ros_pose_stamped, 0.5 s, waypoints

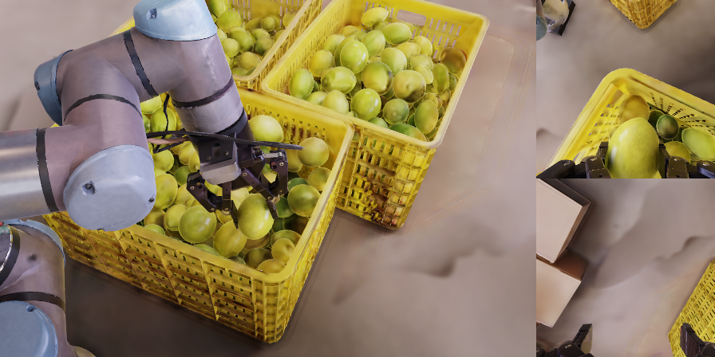R 378 -451 421, 47 1 -88, -1 100 0, 87. L 254 124 284, -7 -30 -95, -36 89 -26, 50. Camera -121 9 828, 63 16 -76, 26 -97 1
right_pose: {position: {x: 0.3776, y: -0.4507, z: 0.4209}, orientation: {x: -0.005, y: 0.970, z: 0.003, w: 0.242}}
right_gripper: {position: 0.0875}
left_pose: {position: {x: 0.2541, y: 0.1238, z: 0.2837}, orientation: {x: 0.179, y: -0.971, z: 0.145, w: 0.062}}
left_gripper: {position: 0.0497}

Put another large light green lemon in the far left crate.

right_gripper: {position: 0.0876}
left_pose: {position: {x: 0.3595, y: 0.1944, z: 0.3447}, orientation: {x: 0.121, y: -0.987, z: 0.093, w: 0.053}}
left_gripper: {position: 0.0302}
